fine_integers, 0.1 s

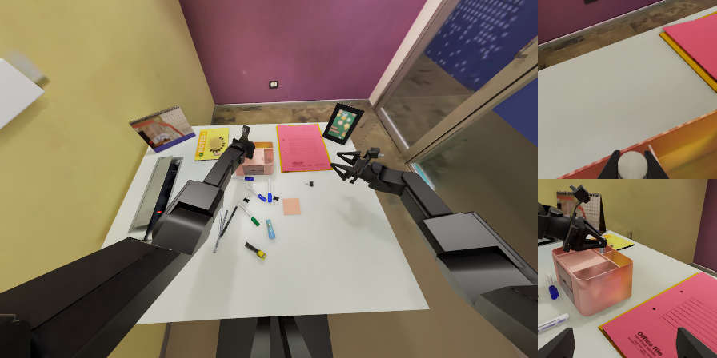R 568 -230 198, 57 82 -7, 82 -57 0, 59. L 734 122 114, 85 -26 -45, -35 -93 -13, 14. Base. Camera 219 26 660, 50 1 -87, 0 -100 0
56817,-23029,19825,-17083,-8924,-15889,5941,73407,12204,11416,25520,-5681,16014,1369,0,0,0

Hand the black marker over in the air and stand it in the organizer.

56812,-23021,19830,-17073,-8922,-15868,6020,73607,11827,11515,25527,-5685,15998,0,0,0,1
